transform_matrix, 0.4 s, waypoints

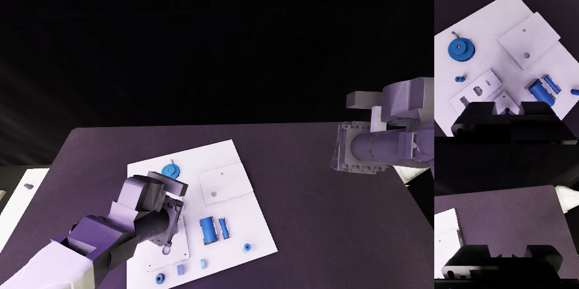R 362 -315 169, 56 -11 -82, -18 -98 1, 21. L 273 104 41, 37 -30 -88, -47 -88 10, 9. Camera 166 -20 565, 58 -2 -81, -7 -100 -3
right matrix: 0.807 -0.181 0.562 0.362 -0.145 -0.984 -0.108 -0.315 0.573 0.005 -0.820 0.169; gripper: 0.021
left matrix: 0.802 -0.471 0.367 0.273 -0.379 -0.877 -0.296 0.104 0.461 0.098 -0.882 0.041; gripper: 0.009

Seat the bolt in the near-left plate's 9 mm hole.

right matrix: 0.806 -0.180 0.564 0.362 -0.144 -0.984 -0.108 -0.314 0.574 0.005 -0.819 0.169
left matrix: 0.812 -0.448 0.375 0.277 -0.356 -0.888 -0.290 0.110 0.463 0.102 -0.880 0.040; gripper: 0.000
